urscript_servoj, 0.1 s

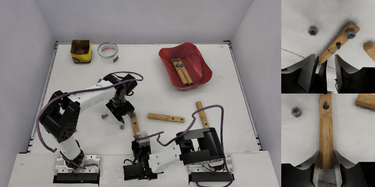R joints 97 112 50 -19 65 85, 90 21 21, 88 19 -43, 21 -98 -1, 27. L joints -40 99 68 -59 2 -77, 200 87 82, -2 0 -100, 64 -77 -1, 42. Camera -164 18 978, 49 0 -87, -1 -100 0
servoj([1.6958, 1.9582, 0.8665, -0.3377, 1.1346, 1.4901]) # right
rq_move(180) # right
servoj([-0.6994, 1.7330, 1.1955, -1.0253, 0.0293, -1.3362]) # left
rq_move(139) # left

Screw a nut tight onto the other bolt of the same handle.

rq_move(255) # right
servoj([-0.6915, 1.6226, 1.0461, -0.9724, 0.0157, -1.5595]) # left
rq_move(136) # left
